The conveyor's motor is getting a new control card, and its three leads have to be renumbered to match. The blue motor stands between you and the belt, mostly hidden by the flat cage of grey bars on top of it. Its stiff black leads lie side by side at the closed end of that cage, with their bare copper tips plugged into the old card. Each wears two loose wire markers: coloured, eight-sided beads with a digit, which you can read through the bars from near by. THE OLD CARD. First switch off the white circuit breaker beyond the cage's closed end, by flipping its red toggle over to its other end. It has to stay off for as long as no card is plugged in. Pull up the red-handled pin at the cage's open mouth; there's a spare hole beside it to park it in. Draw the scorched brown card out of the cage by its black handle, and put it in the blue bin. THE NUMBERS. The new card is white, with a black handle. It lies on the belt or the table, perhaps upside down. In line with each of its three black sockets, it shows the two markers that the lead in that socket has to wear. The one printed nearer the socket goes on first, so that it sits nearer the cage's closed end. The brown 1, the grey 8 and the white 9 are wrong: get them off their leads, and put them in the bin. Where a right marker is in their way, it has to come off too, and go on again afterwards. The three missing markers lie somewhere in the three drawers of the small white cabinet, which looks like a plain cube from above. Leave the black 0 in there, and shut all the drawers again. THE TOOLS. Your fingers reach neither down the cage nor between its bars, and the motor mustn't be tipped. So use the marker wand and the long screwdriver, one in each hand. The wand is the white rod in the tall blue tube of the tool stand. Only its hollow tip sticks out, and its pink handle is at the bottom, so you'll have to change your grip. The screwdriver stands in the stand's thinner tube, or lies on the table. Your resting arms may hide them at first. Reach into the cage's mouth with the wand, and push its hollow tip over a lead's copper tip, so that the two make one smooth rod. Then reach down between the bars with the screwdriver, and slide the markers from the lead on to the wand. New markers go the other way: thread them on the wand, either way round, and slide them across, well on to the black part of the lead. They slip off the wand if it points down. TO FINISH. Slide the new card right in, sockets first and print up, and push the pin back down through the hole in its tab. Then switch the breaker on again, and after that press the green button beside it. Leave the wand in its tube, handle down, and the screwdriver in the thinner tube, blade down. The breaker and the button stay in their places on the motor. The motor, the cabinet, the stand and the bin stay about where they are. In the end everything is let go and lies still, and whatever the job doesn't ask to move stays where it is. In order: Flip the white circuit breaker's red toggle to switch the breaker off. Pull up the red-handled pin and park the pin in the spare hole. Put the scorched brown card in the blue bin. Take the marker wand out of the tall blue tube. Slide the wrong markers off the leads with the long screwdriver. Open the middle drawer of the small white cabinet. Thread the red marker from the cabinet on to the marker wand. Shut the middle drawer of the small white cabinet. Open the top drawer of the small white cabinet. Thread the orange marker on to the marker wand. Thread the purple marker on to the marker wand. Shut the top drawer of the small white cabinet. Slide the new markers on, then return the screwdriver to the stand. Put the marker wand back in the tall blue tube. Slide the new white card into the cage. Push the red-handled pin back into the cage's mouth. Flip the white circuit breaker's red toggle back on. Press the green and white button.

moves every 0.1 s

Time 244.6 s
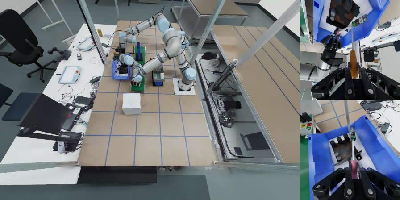C561 R421737518490589455407507535020 L413690493441540570424500435024

L496500489
L496500489
L496500490
L496499491
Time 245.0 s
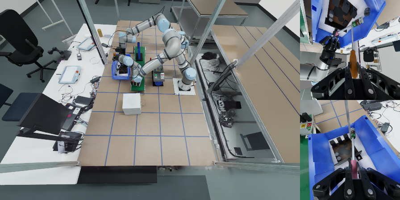C561 R421737518490589455407507535020 L412691491441540570424500435024

L496499491
L496499491
L496500491
L497500492
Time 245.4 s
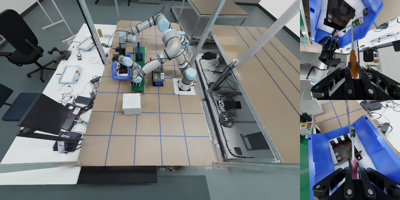C561 R421737518490589455407507535020 L412691489441540570424500435024

L497500493
L497499493
L498499494
L498499494
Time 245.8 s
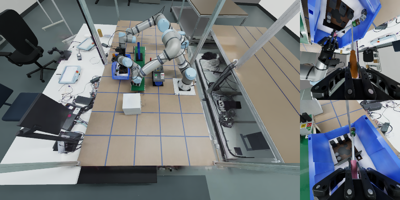C561 R421737518490589455407507535020 L411691487441540570424500435024

L498499495
L498500495
L498500495
L498500495
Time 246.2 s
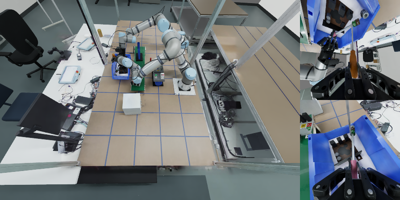C561 R421737518490589455407507535020 L411691486441540570424500435024

L498499495
L498499495
L498499496
L498499496
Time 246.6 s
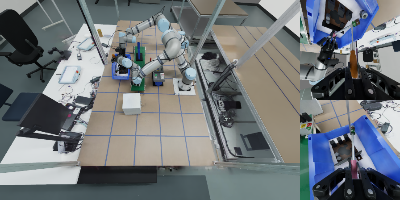C561 R421737518490589455407507535020 L410691485441540570424500435024

L498499496
L498499496
L498499496
L498499496
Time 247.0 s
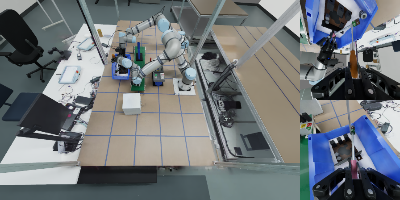C561 R421737518490589455407507535020 L410691485441540570424500435024

L499500497
L499500498
hold
hold
hold
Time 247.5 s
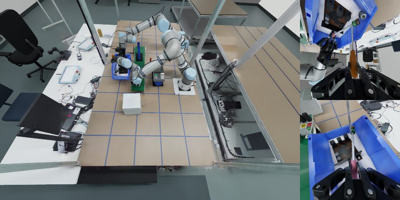C561 R421737518490589455407507535020 L410691484441540570424500435024

hold
hold
hold
hold
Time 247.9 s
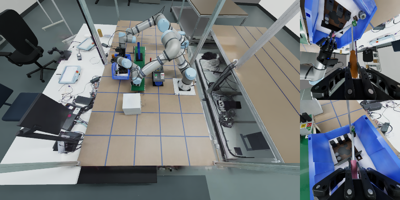C561 R421737518490589455407507535020 L410691484441540570424500435024

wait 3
L502495501
L505491503
R500492500498500501490 L505475503
R500483500497500501490 L505460503
R500481500497500501490 L503457502
R500480500497500501490 L502458502
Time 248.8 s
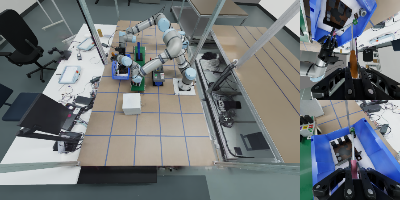C561 R421734518489588454407507535020 L411684484441540570424500435024

R500483500497500501490 L501463501
R501486500 L501467501
R501487500 L501469501
R500488500498500501490 L501470501
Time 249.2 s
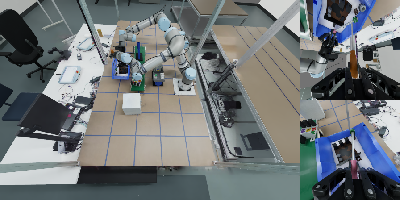C561 R421731518489587452407507535020 L411677485441540570424500435024

R500488500 L501471501
R500488500498500501490 L501472501
R500479500496500502490 L501469500
R500469499493500502490 L502467499499501501490
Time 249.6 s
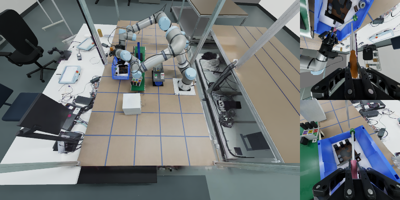C561 R421728518488586450407507535020 L411671485441540570424500435024

R500466499493500503490 L503470497
R500466499493500503490 L504474496498502501490
R500469500493500502490 L504478495498502501490
R500471500494500502490 L505481494498502501490
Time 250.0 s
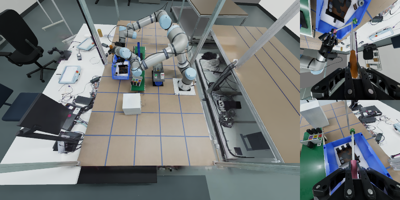C561 R421720518486583446406507535020 L412665484442541570423499436024

R500479500495500501490 L506482492496503501490
R500485500497500501490 L508482489495504501490
R500491500 L509481487494505501490
R500495500 L511481485493505501490
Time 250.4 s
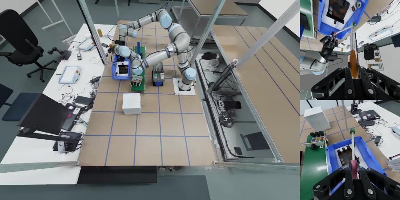C561 R421716518485581443406507534020 L413661481444543570421496439024

R500497500 L510483486494505501490
L511483486494505502490
L511483486494505502490
L511482485493505502490
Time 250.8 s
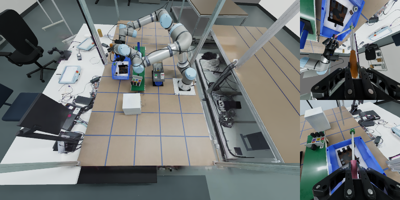C561 R421716518485581443406507534020 L415659478446546570419493442024

L512482484493505502490
L512482484493505501490
L512482483493505501490
L512482483493505501490
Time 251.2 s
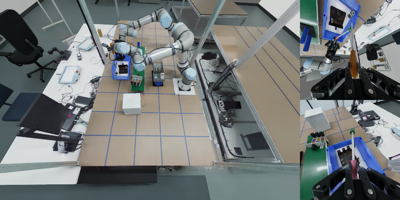C561 R421715518485581443406507534020 L418655475448549570417489446024

L511483485493505501490
L511483485493505502490
L511483485493505502490
L511483485493505502490
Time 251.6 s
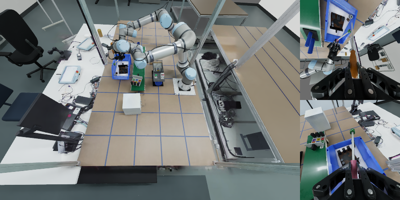C561 R421715518485581443406507534020 L420651470451553569414485451024

L512483484493505502490
L512482484493505501490
L512482483492505501490
L512482483492505501490
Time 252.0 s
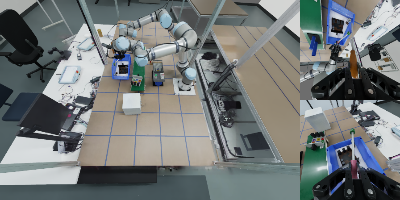C561 R421715518485581443406507534020 L423648466454557568412482455024

L511483485493505501490
L511484485493505501490
L511484485493505502490
L512483484493505502490
